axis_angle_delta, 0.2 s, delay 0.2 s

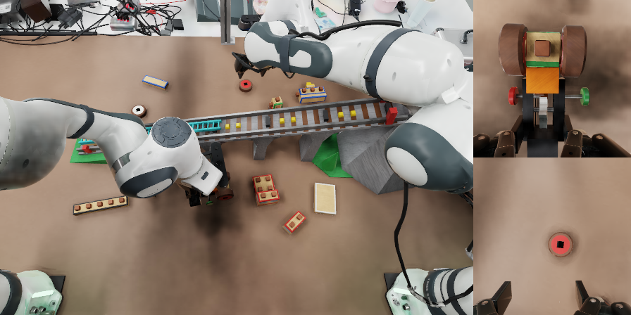R 670 -74 132, 15 22 -96, 30 -94 -17, 76. L 283 95 58, 4 -2 -100, -98 -21 -3, 47. Camera -1 -5 847, 45 -3 -89, 0 -100 3

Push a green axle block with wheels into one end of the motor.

right position: 3.7 -0.4 -4.5; rotation: -0.37 -0.33 0.87 20.5; gripper: 7.5
left position: 0.0 -0.8 -0.2; rotation: -0.78 0.62 -0.01 2.1; gripper: 0.7
